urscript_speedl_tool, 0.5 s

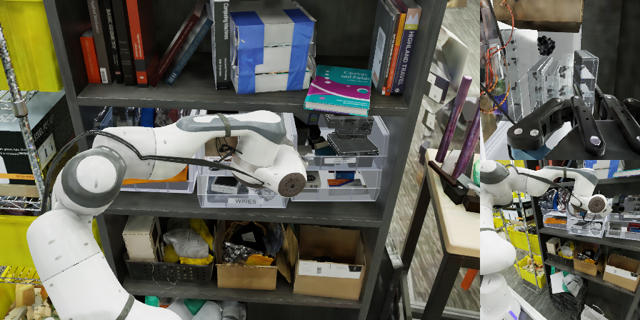R 84 650 1144, -9 10 99, 0 -100 10, 19. Camera 1285, 0 56 83, 100 0 0

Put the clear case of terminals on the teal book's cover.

speedl(in_tool([0.021, 0.001, -0.114, -0.03, 0.00, 0.00]), a=5)
rq_move(254)
